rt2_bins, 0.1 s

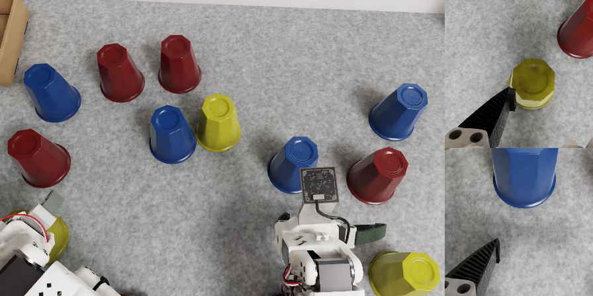R 125 -118 35, 53 3 -85, 4 -100 -2, 111. L 87 221 102, 34 47 -82, 81 -58 0, 73. Camera -7 -4 559, 41 -1 -91, 1 -100 2

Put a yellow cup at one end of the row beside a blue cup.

0 128 128 128 128 128 128 0 128 128 127 128 128 131 87
